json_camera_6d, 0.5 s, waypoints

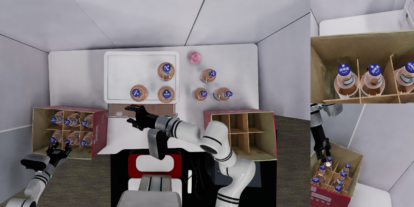R -89 41 885, -77 -19 60, -10 -90 -42, 45. L -428 193 1118, 8 -51 85, 100 9 -4, 44. Camera 1400, -3 2 -100
{"right": {"position": [-0.089, 0.041, 0.885], "rotation": [-0.625, 0.384, -0.679, -0.103, -0.903, -0.416], "gripper": 0.045}, "left": {"position": [-0.428, 0.193, 1.118], "rotation": [0.056, -0.853, -0.518, 0.995, 0.089, -0.038], "gripper": 0.044}}

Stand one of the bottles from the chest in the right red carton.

{"right": {"position": [0.070, 0.005, 0.851], "rotation": [-0.612, -0.190, -0.768, 0.425, -0.898, -0.116], "gripper": 0.045}, "left": {"position": [-0.428, 0.193, 1.118], "rotation": [0.057, -0.854, -0.517, 0.995, 0.089, -0.037], "gripper": 0.045}}
